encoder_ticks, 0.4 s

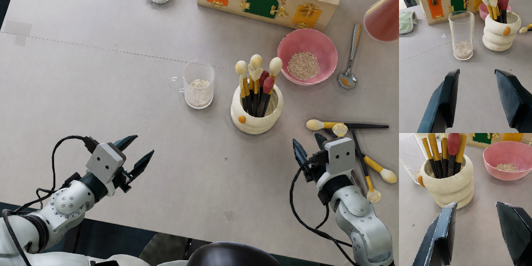R joints -23 -42 2 -30 58 56 -2, 326 -100 128, 74 52 -42, 52 -84 -13, 39. L joints -20 126 -79 -40 -77 -50 -2, 228 201 157, 83 -44 -35, -47 -88 0, 39. Camera 91 54 908, 24 6 -97, 25 -97 0
1791,1574,2066,1704,2704,2690,2021,39,1816,3485,1147,1590,1172,1480,2022,39

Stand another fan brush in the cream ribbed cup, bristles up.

1900,1537,1973,1650,2753,2746,1963,39,1816,3485,1147,1590,1172,1480,2022,39
